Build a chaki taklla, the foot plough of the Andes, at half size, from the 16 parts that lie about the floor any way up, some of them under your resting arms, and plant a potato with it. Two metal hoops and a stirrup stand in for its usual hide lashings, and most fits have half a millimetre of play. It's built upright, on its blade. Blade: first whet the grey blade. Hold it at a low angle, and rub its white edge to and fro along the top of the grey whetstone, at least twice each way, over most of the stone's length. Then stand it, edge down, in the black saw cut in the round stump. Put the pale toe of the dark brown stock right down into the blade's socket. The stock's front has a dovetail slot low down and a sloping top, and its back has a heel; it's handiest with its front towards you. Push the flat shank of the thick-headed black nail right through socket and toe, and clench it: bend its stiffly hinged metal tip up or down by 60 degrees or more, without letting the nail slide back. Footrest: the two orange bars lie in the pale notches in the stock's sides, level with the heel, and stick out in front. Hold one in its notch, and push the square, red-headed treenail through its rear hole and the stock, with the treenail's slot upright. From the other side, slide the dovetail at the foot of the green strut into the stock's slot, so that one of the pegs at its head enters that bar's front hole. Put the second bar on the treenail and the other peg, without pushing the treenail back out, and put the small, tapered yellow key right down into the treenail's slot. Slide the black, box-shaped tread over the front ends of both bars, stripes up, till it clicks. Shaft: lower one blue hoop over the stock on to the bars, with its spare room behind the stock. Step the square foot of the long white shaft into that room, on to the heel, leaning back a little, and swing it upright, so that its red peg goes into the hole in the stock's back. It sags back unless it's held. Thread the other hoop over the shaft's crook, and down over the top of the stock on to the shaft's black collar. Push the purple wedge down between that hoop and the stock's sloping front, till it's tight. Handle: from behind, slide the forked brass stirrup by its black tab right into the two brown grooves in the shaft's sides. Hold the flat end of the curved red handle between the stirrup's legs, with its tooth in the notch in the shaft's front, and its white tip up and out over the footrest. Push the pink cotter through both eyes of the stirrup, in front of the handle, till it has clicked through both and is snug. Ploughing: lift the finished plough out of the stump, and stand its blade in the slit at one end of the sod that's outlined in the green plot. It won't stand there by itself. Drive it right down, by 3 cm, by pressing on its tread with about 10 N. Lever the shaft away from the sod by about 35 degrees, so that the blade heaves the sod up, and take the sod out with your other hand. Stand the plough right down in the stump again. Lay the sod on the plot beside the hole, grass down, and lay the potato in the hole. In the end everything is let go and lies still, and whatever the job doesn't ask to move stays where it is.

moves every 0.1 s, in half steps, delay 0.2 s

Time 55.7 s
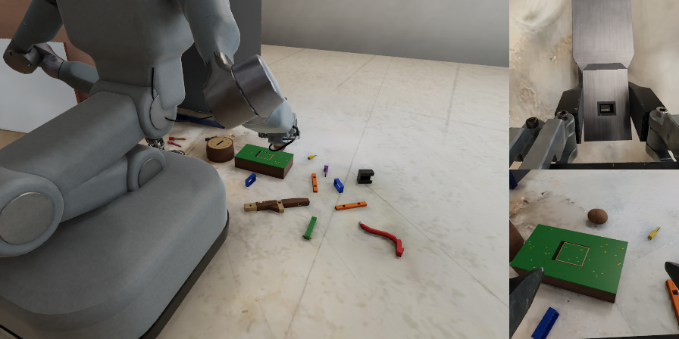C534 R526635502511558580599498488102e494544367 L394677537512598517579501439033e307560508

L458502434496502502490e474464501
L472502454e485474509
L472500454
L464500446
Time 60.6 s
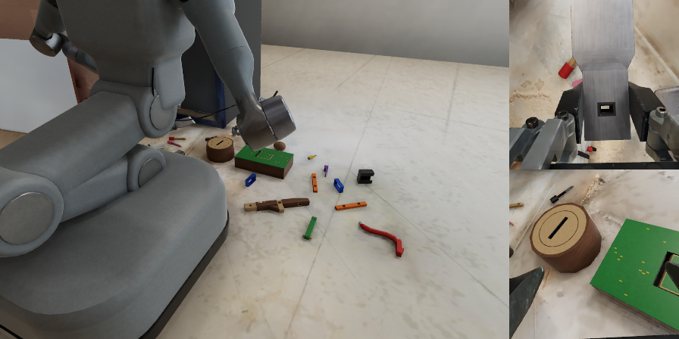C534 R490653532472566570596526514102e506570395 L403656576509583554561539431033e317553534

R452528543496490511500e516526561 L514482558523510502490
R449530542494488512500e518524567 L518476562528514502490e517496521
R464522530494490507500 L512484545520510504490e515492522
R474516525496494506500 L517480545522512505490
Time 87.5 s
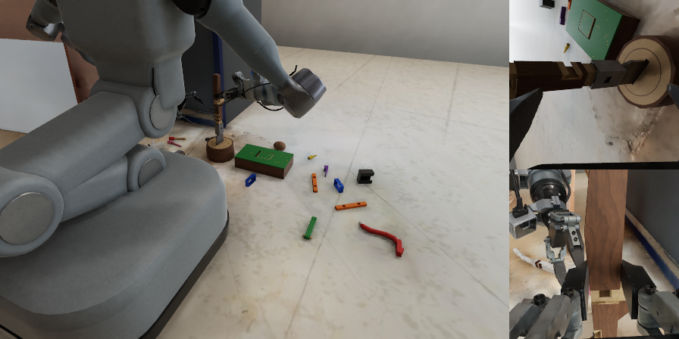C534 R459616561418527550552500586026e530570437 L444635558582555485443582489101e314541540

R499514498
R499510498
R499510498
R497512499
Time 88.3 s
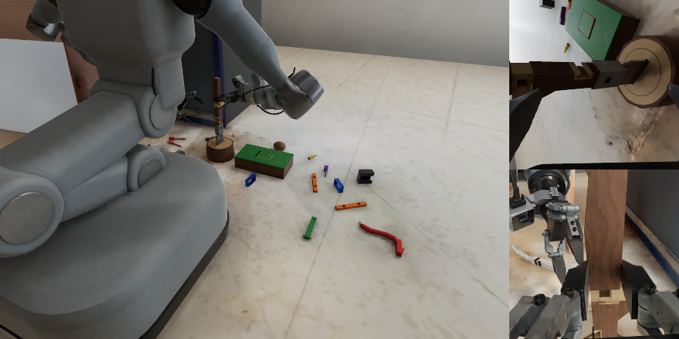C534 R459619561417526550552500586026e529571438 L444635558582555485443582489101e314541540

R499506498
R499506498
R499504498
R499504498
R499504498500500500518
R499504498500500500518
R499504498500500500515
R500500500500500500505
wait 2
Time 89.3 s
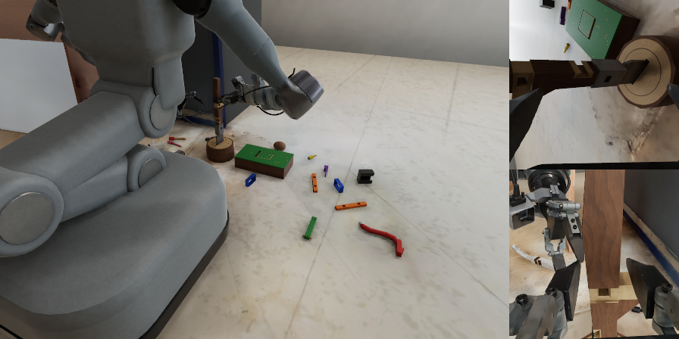C534 R459620561417527550552500586042e529571438 L444635558582555485443582489101e314541540

hold
R512496492 L498510510509504505462
R524492484 L496520520516508510462
R534488479 L499528531523512516472
R537484480 L499534536528514518490
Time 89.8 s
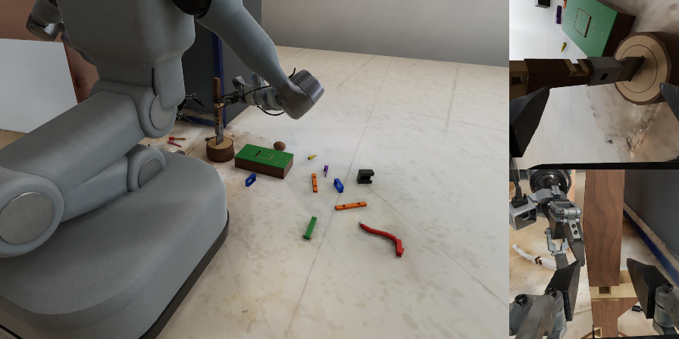C534 R460620560417527550552501586043e529570437 L443637559580558486441580494083e315541541

R534486482502500499540 L498536538529514519500
R528488485502500499540 L496538537529514519500
R515492491500500500540 L498536538529514519500
R505496497500500500528 L498536538529514519500
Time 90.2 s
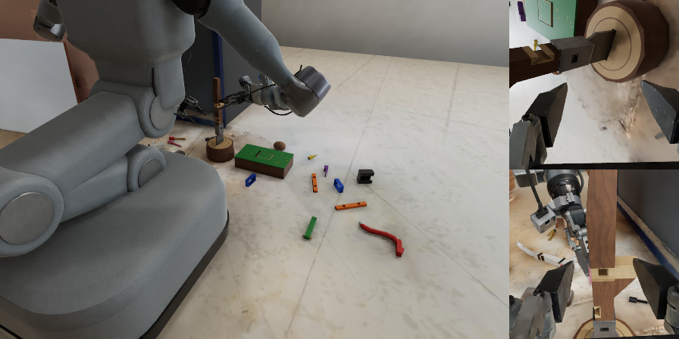C534 R467618556418527550552500586063e532567434 L442645566570571491431571515064e319542544

R500496500501500502517 L500536538529516519500
R500496500503500501507 L498538538529516519500
L498536538529514519500
L496536537529514519500
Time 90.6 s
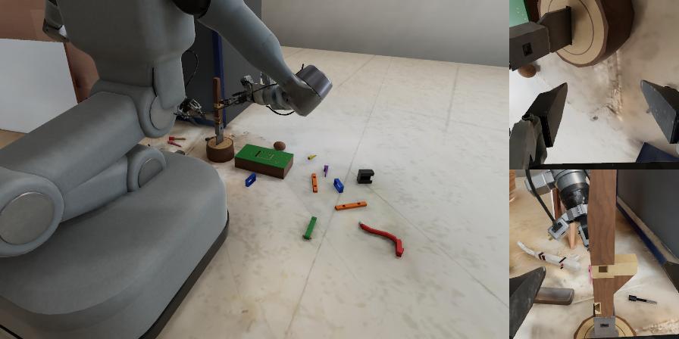C534 R468617555417527550552500586101e533566433 L441654575557582502424552540064e325544548

L497536537529514519500
L496538537527514520500
L497538535526514518500
L497532535526512517500
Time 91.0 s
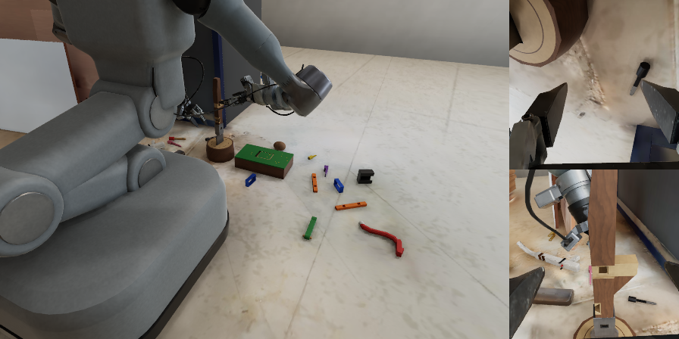C534 R468617555417526550552500586101e533566433 L440661582547587514423533555064e330547550

L498524523517508512500
L500518518513508509500
L497516521516508510500
L499514516513506509500
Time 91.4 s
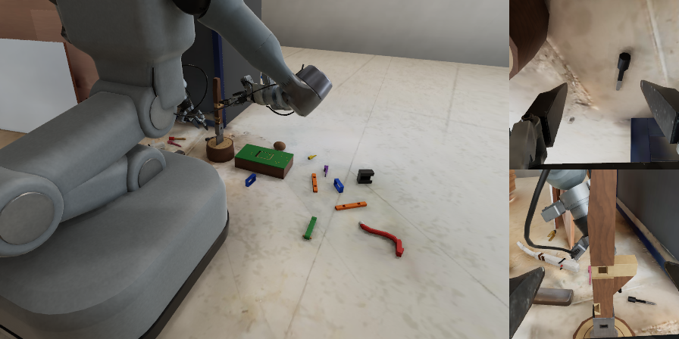C534 R468617555417526550552500586101e533566433 L439668587539589524425516564064e336549552

L501512511510504506500
L501508511507504506500
L501510511507504506500
L501510511509504505500
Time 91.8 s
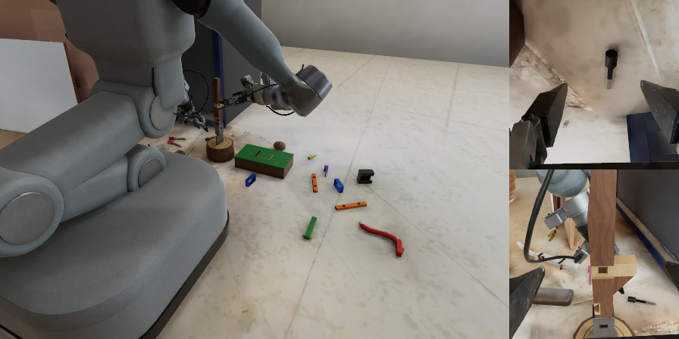C534 R468617555417526550552500586101e533566433 L438671590535589530427506568064e339550553

L501510511509504505500
L499508507504502505500
L501504502
hold
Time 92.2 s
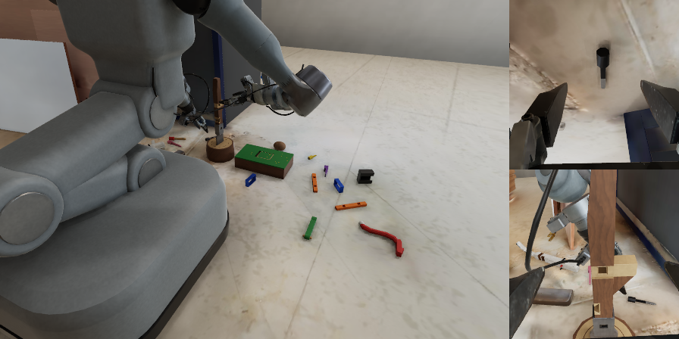C534 R468617555417526550552500586101e533566433 L438673592533588534429500570064e341551553

hold
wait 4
L504524505499500503475
L510550511496498506475
L509562514494496507483
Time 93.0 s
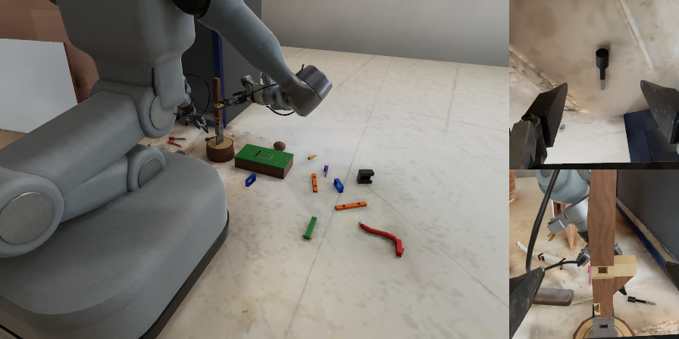C534 R468617555417526550552500586101e533566433 L438674593532588534429499570060e343552553

L504562518496496506495
L498538514
L497524508
L501520506
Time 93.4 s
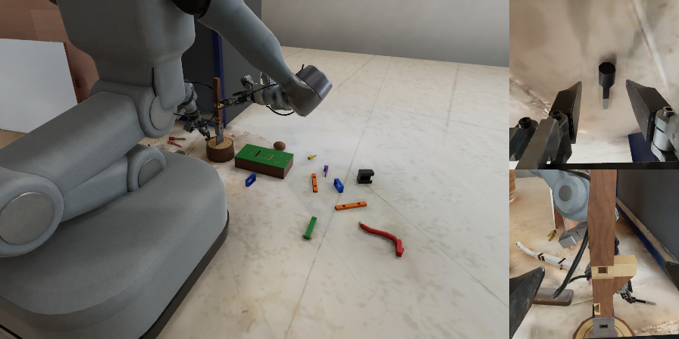C534 R468617555417526550552500586101e533566433 L441684595528590532428498569039e352557554

L503514501500500500462
L498506501500500500462
L498502501500500500475
L500500500500500500487
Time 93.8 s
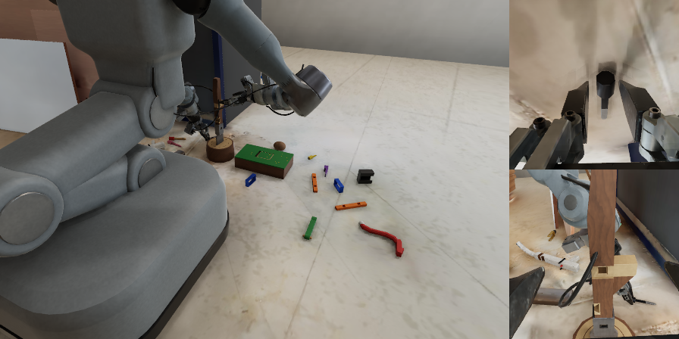C534 R468617555417526550552500586101e533566433 L441687596528591532427498569020e355559553

L500500500502500499487
L500500500502500499487
L499480498
L499456498
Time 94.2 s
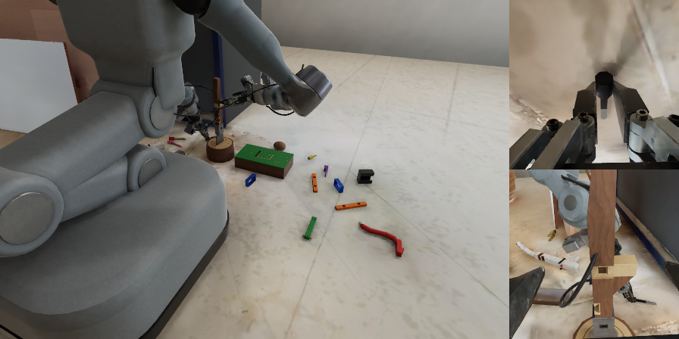C534 R468617555417526550552500586101e533566433 L441687597528590532427498569014e354558553

L503446501
L510448502
L508470498
L506486499
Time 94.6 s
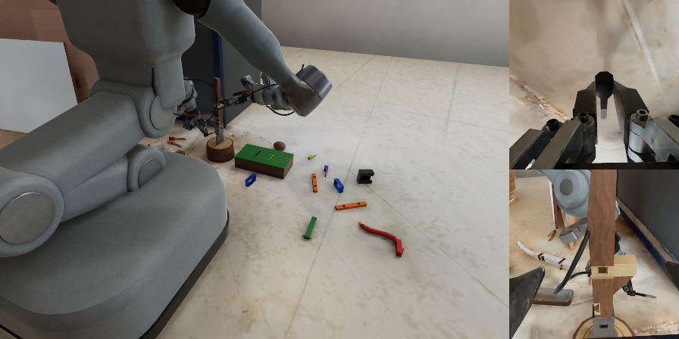C534 R468617555417526550552500586101e533566433 L440680596527591533427497569014e351556554

L503496501
hold
hold
hold
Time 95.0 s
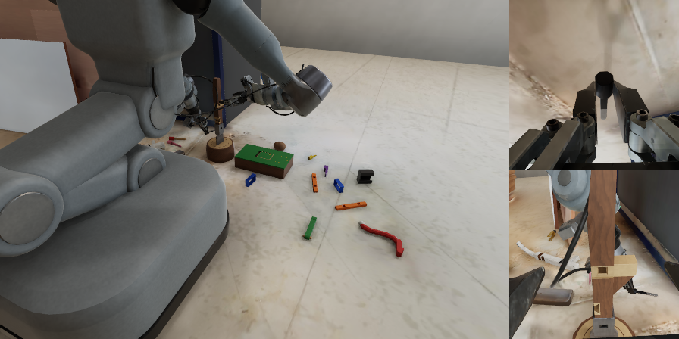C534 R468617555417526550552500586101e533566433 L441678596528590533428497569014e350554555

hold
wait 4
L499494494500510500490
L498488487500518500490
L496482482499526498490
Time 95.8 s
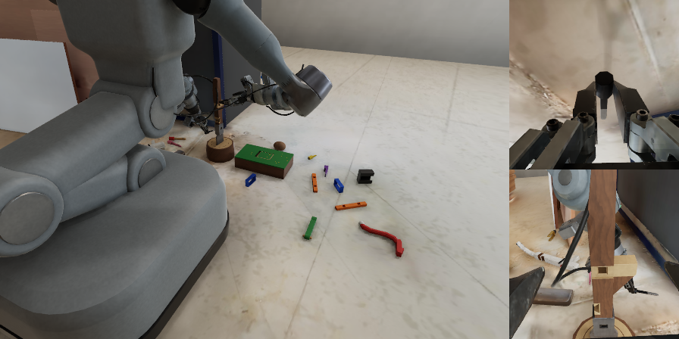C534 R468617555417526550552500586101e533566433 L441677596528590532428498570014e349554555

L500480476499534498490
L496478478499536498490
L499478474499536498490
L495478476499534498490
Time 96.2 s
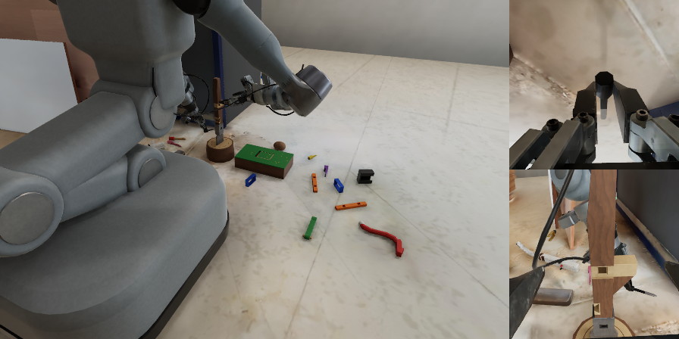C534 R468617555417526550552500586101e533566433 L441673593536590525444499583014e345548557

L496478473499536498490
L495478476501536497490
L498478477501534497490
L497478475499534498490
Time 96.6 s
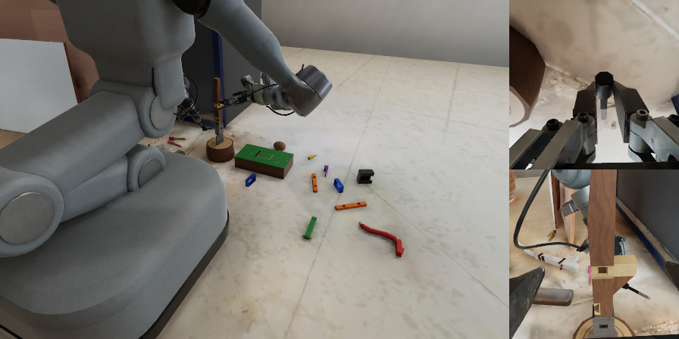C534 R468617555417526550552500586101e533566433 L440668587542589515467500595014e342541559

L498476477501536497490
L497478479501536497490
L495478476499536498490
L496478478499534498490
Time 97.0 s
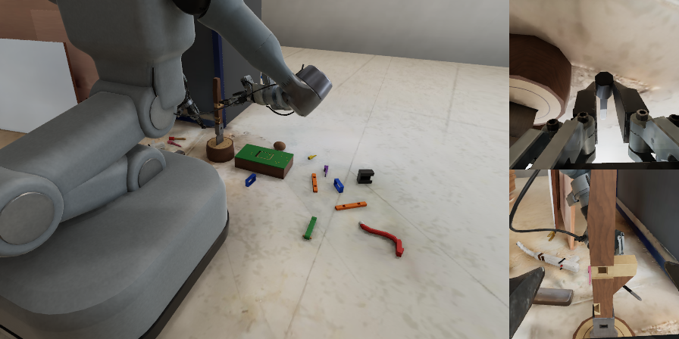C534 R468617555417526550552500586101e533566433 L439663582547588503493500600014e341535561

L496478482501534497490
L495480480501536497490
L495480480499534498490
L497478479499534498490e504488505
